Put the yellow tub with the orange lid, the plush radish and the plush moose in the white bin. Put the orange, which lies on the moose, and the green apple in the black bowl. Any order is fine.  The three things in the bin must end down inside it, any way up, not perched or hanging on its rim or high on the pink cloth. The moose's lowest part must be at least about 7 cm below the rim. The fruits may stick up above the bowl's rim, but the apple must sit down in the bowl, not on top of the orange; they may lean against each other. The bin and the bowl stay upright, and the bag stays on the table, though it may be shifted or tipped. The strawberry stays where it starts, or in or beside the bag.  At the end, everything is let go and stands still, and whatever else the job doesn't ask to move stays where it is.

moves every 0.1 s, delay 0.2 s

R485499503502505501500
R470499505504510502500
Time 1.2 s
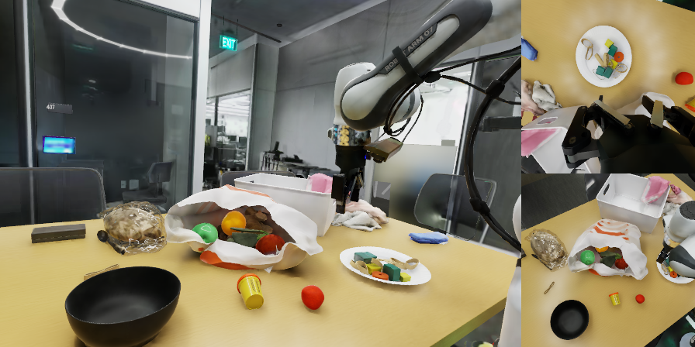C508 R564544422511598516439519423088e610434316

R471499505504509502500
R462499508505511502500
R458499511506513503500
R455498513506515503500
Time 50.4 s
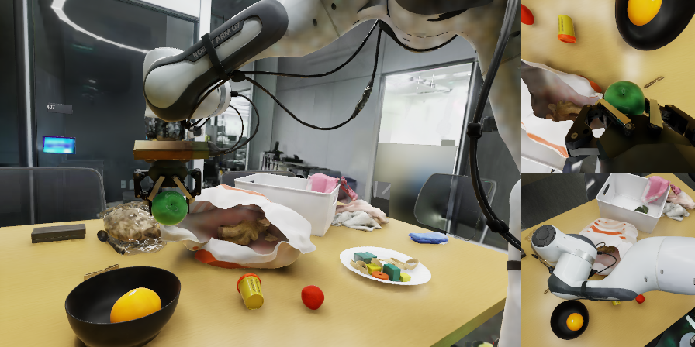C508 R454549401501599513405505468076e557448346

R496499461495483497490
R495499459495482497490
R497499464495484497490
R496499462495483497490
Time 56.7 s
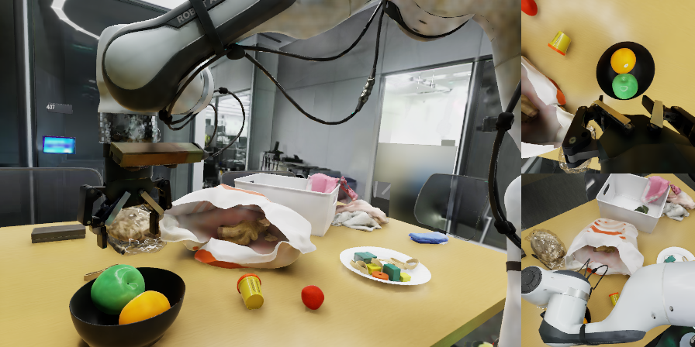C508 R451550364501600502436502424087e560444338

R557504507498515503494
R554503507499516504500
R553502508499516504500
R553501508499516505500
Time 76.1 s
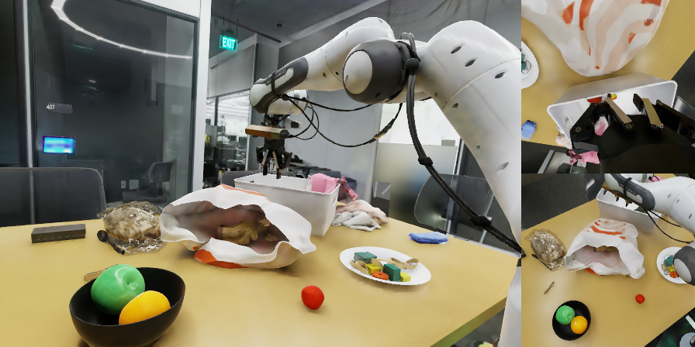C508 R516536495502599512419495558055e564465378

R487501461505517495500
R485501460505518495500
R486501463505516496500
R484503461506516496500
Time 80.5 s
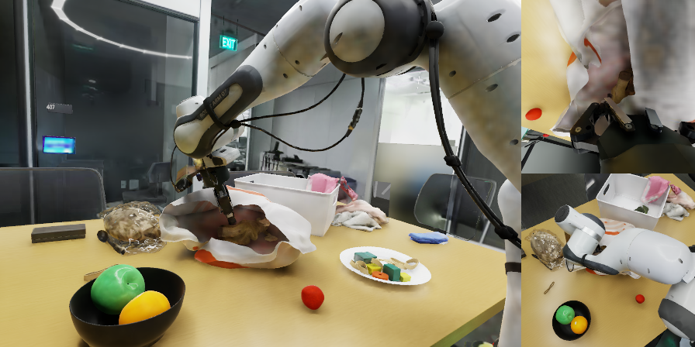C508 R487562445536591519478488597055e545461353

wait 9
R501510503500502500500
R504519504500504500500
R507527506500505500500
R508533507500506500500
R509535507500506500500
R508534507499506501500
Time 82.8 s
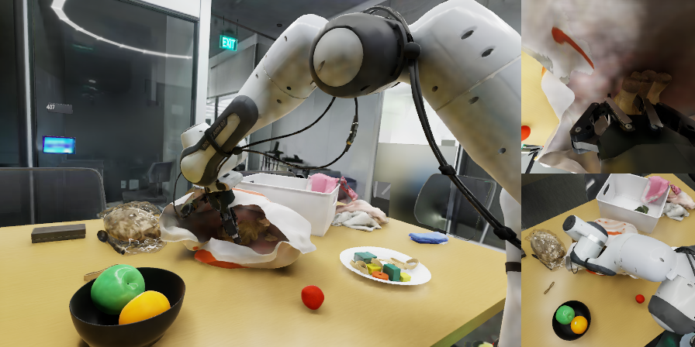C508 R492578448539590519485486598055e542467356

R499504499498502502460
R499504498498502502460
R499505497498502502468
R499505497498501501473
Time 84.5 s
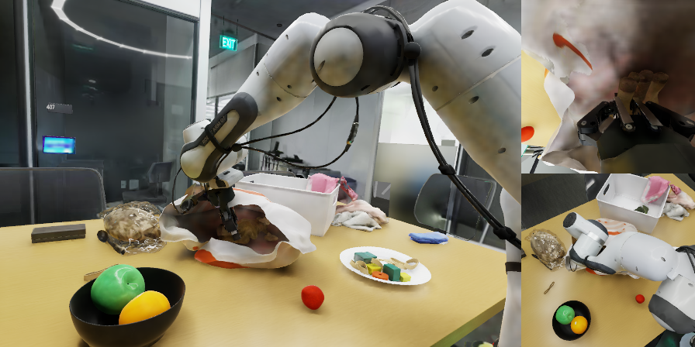C508 R491575449537591517489486598023e542466356

R503413496
R505414496500498498490
R506421497500497497490
R507427498500497496490
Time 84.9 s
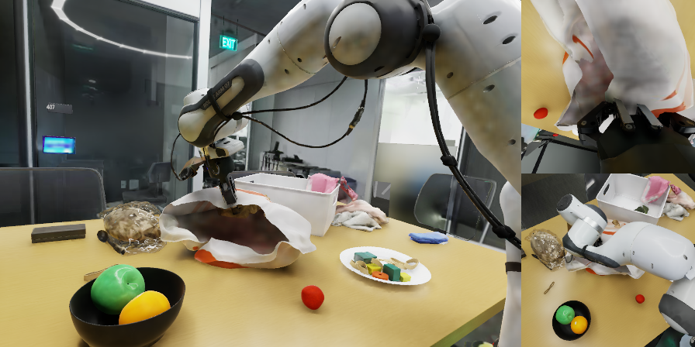C508 R490554448535592515490487599023e547460354

R507448499500497496490
R507467500501498496490
R507483501501498495490
R508490501501498495490
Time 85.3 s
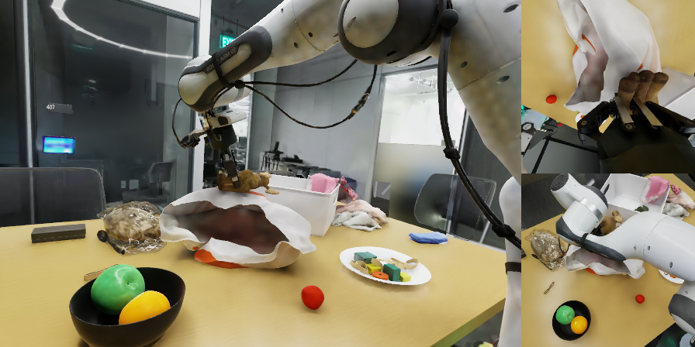C508 R489536447534593515489488599023e550456353

R507491501501498495490
R507490501501498495490
R505491501501498496490
R503492501
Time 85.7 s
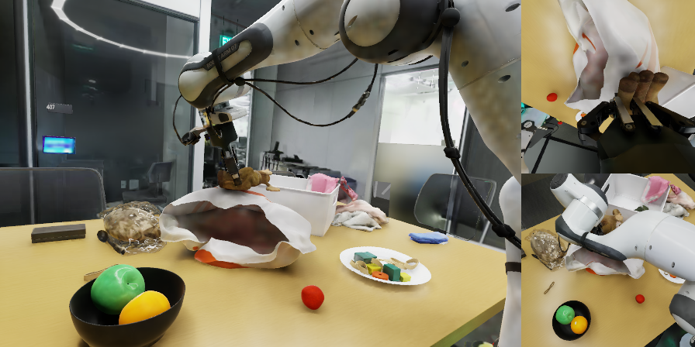C508 R490534447535592515489488599023e551456353

R501495501
R501498501
hold
hold
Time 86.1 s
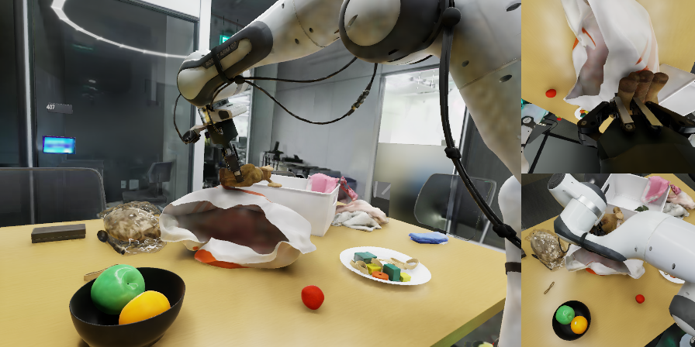C508 R491532447537591516487488598023e550455352

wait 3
R505495512499496503490
R510489525498491506490
R510488528498491507490
R512485534498489510490
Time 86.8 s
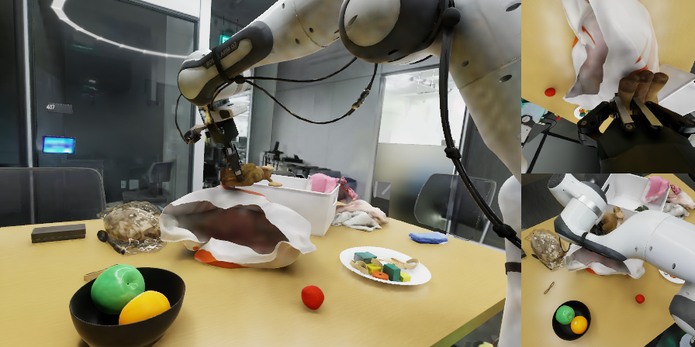C508 R492532449537591517485488598023e551455353

R512483535497488512490
R511482537497486514490
R506487525497489512490
R506487526498489512490
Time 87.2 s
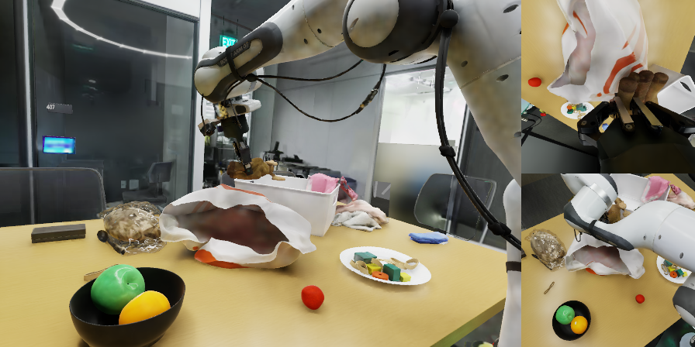C508 R497527460531593519474489596023e554454355

R505488528498488512490
R506488533498486513490
R504491526498489511490
R505490529499489512490
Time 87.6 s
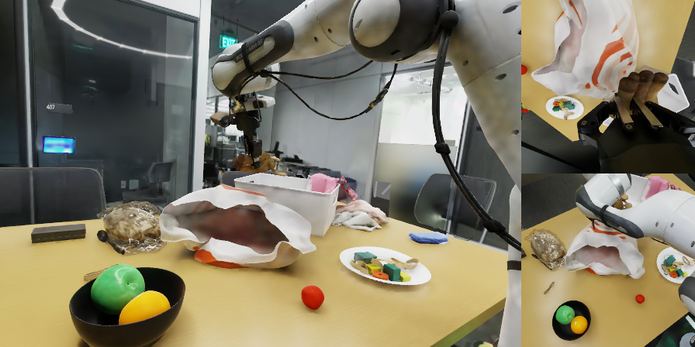C508 R502523469522595520464489593023e558453358

R505490531499487513490
R506489537500485514490
R504491530500489511490
R505491533501489511490
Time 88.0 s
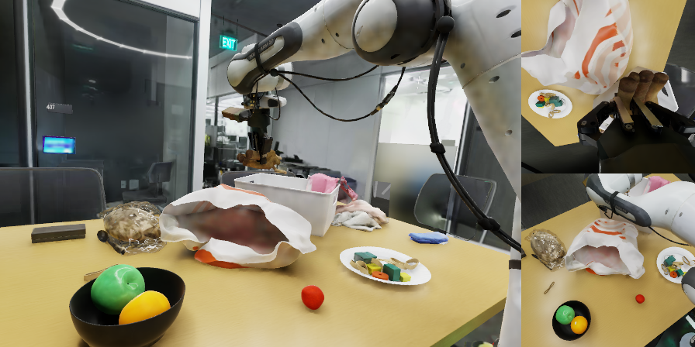C508 R507521479512597521453487588023e561453362

R503493536502488512490
R504494543502486513490
R503496537502489511490
R505497541502489510490
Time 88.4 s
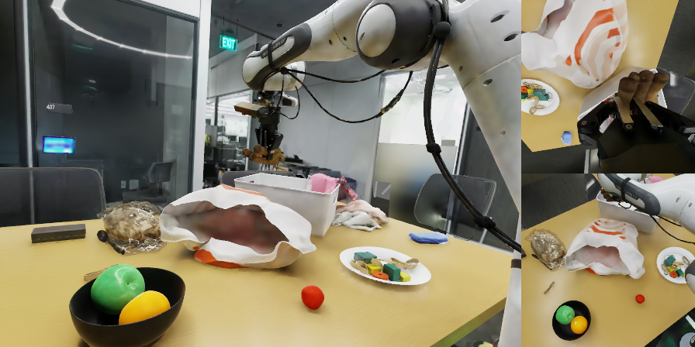C508 R511518487502598522444483581023e565454366

R504498544503489511490
R505497549504487512490
R504498543504490510490
R504508542504491510490
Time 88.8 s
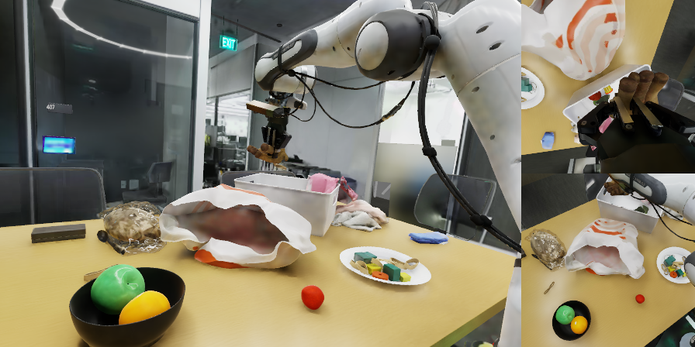C508 R516517497493597522436479573023e567457372

R501517541504491509490
R499524541504491510490
R497534534503494508490
R494541526502497507490
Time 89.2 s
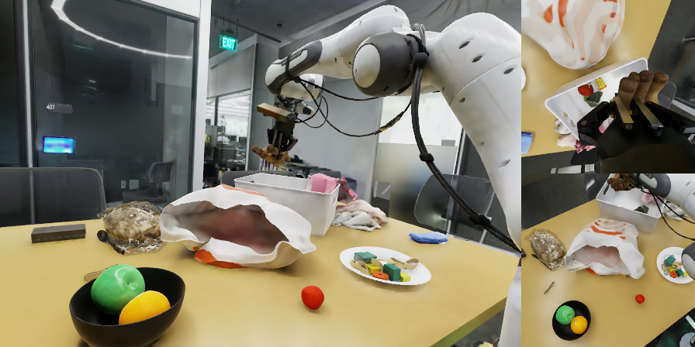C508 R520520507485596523429473566023e569463379

R490544518501499505490
R488534513501500505490
R488534511501500505490
R490535510501501505490
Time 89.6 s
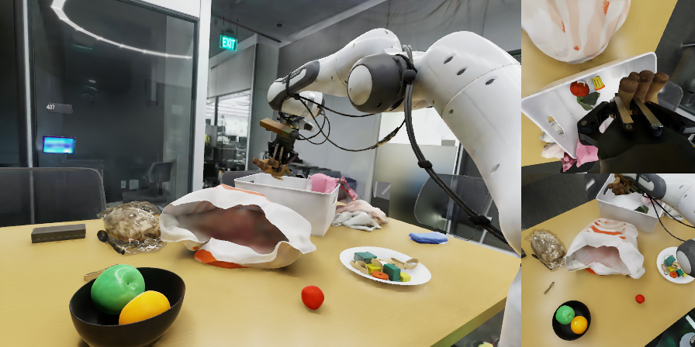C508 R521533513482596522427472562023e570469384

R492539510501501505490
R493533509501501505490
R494537508500502505490
R494539508500502505490
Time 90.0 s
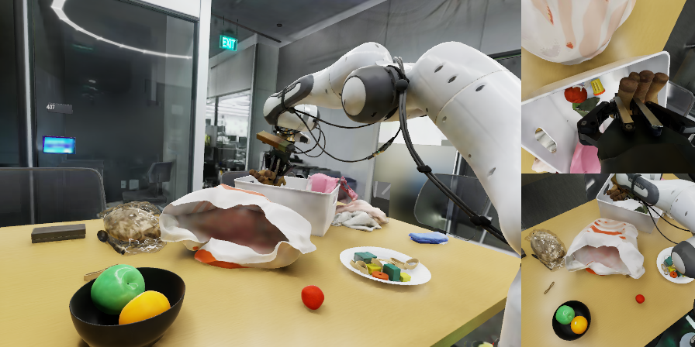C508 R519544515482596521426473562023e568474387

R494540508500502505490
R494535508501502505490
R494530508501502505490
R494524507501502505490
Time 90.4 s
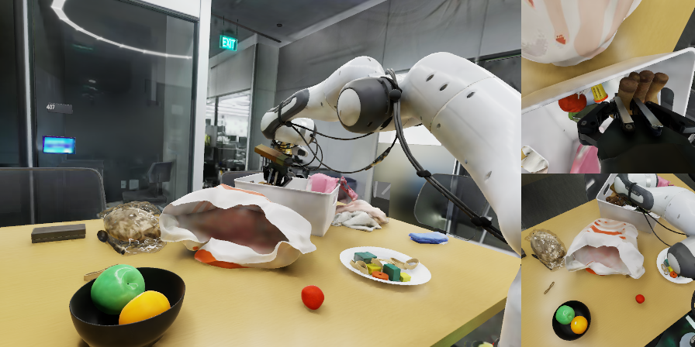C508 R518556515482596520426474562023e567479389

R494519507501501505490
R494515507501501505490
R495511508501502505490
R495509509501502505490
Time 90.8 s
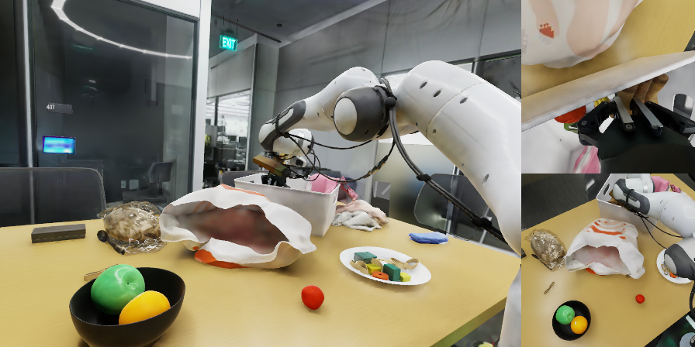C508 R518565515483597519426475562023e566482390

R495508509502502506490
R495509508501502506490
R495511507501502505490
R496510506500502505490
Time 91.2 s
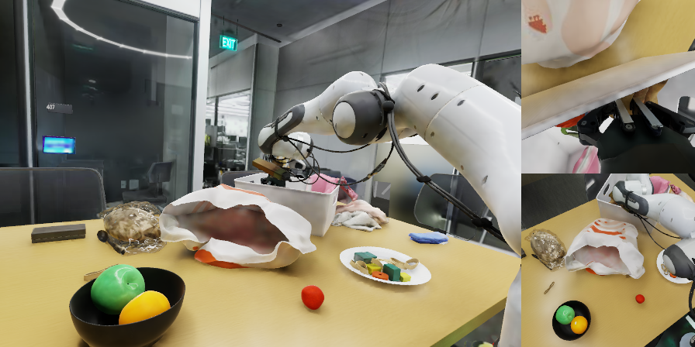C508 R517568516483597519426475562023e566484391

R496509506501502505490
R497508506501503505522
R498507506500503505522
R498506505500503505522
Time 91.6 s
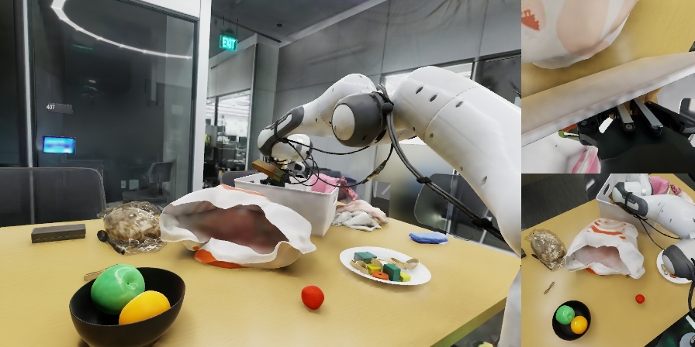C508 R517569516483597519425474561023e566485391

R498504505500503505514
R497501505501502505505
R496500505501502505500
R497500505501502504500
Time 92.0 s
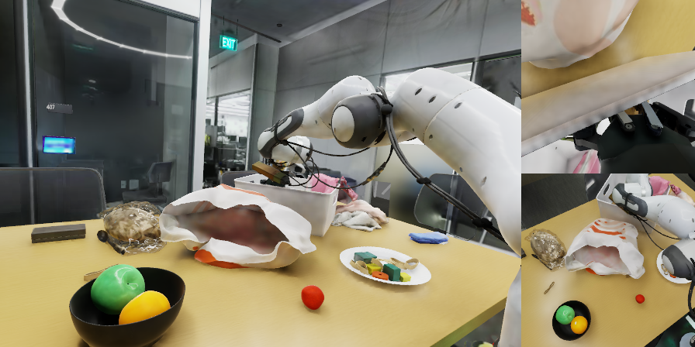C508 R517571516482597519426474562045e566486392

R498501503501501503500
R499501502
hold
hold
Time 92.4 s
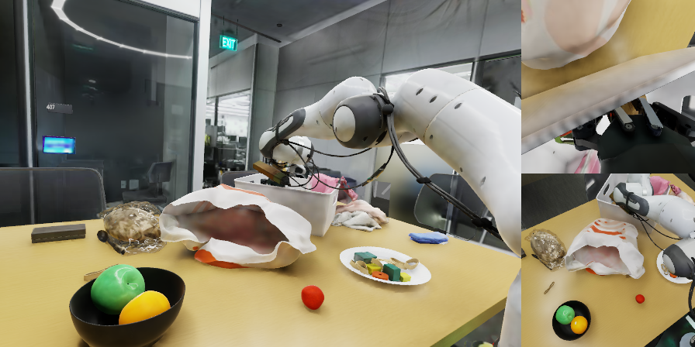C508 R516571518479596520428471563045e566486392

R501485497
R503470496
R505450493
R508434490
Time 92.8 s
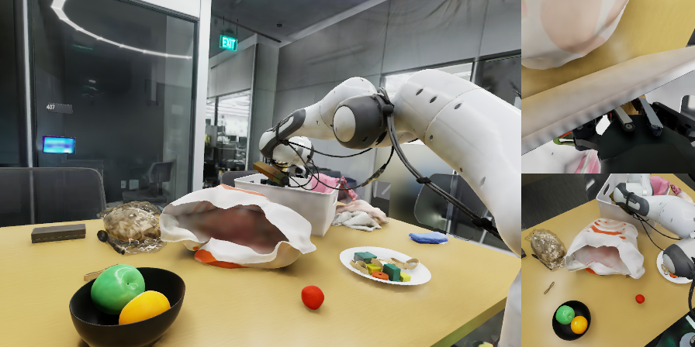C508 R516570518478595521428470563045e567486392

R512425485497500498509
R515423482496500498509
R518425482496501497525
R519428483497501496518
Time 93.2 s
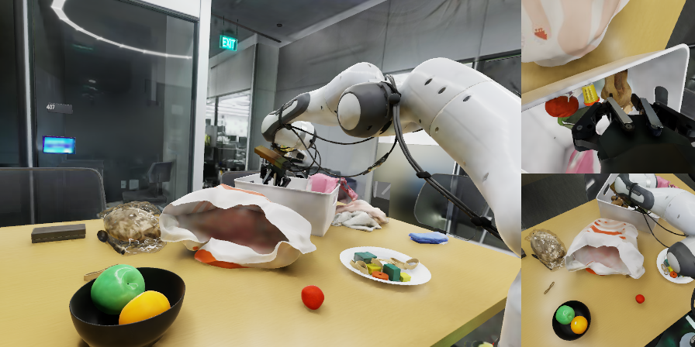C508 R515553518476594523428467561051e568480390

R519436484497502495530
R517441485497502495521
R515462488497503495512
R513479491497503495500
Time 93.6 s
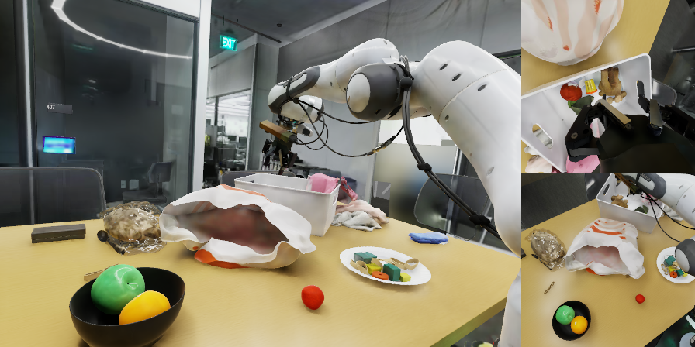C508 R517531516475594522428466560080e571472387

R512494493497503495500
R512501494497503495500
R511502494497503495500
R511501495498503495500
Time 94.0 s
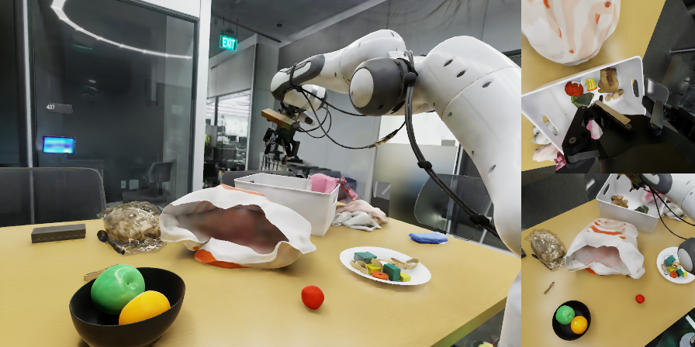C508 R518523514474594522427467560088e572470386

R509500496498503496500
R505498497499502498500
R502498497
R499498498
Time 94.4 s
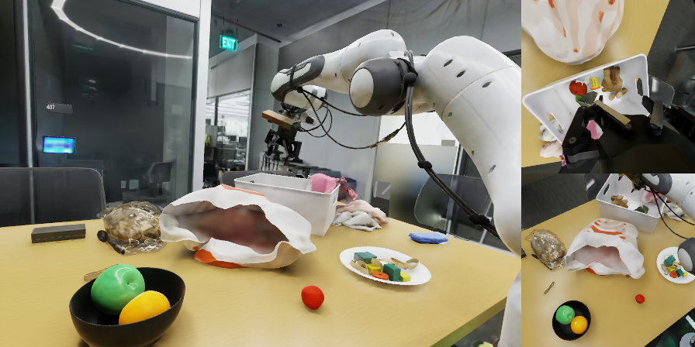C508 R521524514478595520428470562088e572470386

R499499498
R499499498
hold
hold
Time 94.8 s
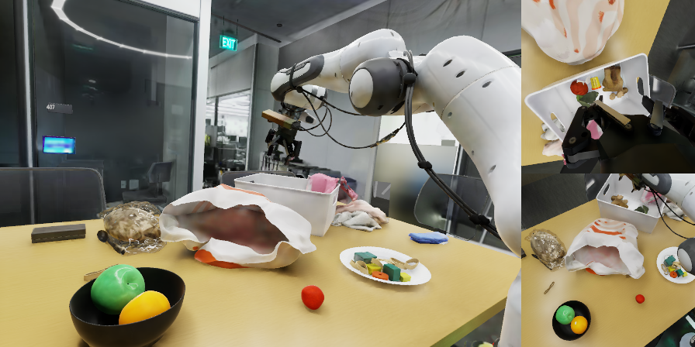C508 R521524513479596520428471563088e571470386

hold
hold
hold
hold
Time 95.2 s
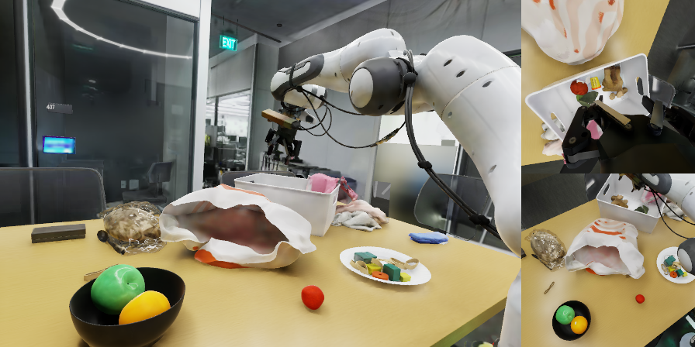C508 R521524513479596520428471563088e571470386

hold
hold
hold
hold
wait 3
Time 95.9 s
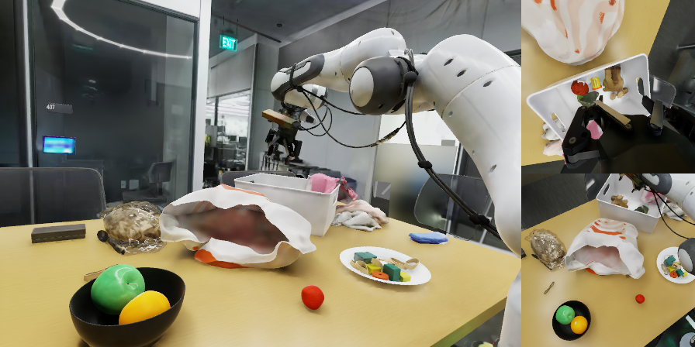C508 R521524513479596520428471563088e572470385

hold
hold
hold
hold
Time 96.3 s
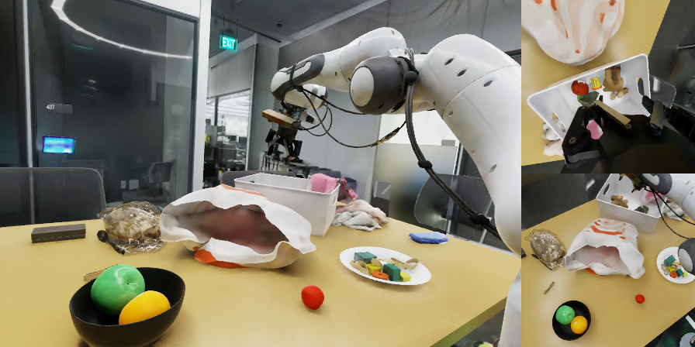C508 R521524513479596520428471563088e572469385

done
